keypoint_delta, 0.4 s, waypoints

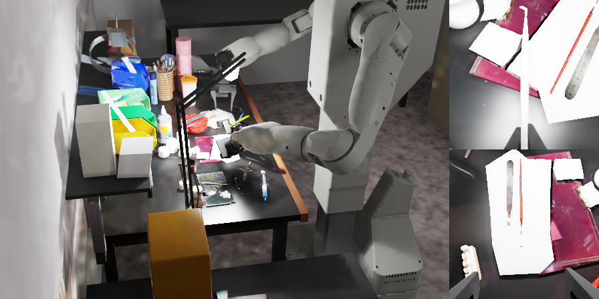R -4 1011 2045, 0 67 -74, -100 0 0, 59. L -3 1062 1774, -34 72 61, 87 -1 49, 5. Camera 1131, 0 51 86, 100 0 0

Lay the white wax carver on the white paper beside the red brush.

R500500500504500500495500500 L465497559541512496544511510
